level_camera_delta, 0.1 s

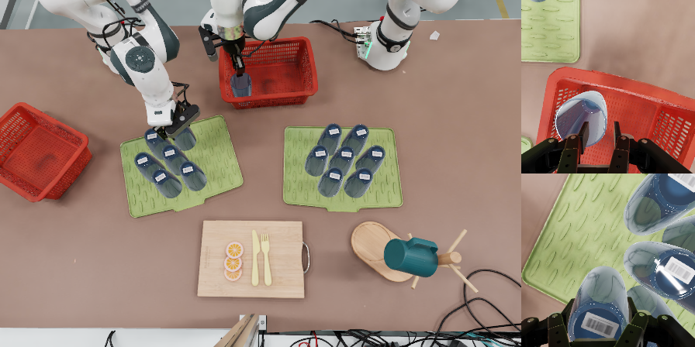R -306 936 514, 0 100 -1, -67 -1 -74, 68. L -108 890 728, 0 100 -1, -32 2 95, 36. Camera 1040, -3 93 35, 100 3 0

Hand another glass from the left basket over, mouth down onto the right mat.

R501517500501501500460 L498534502501500500499
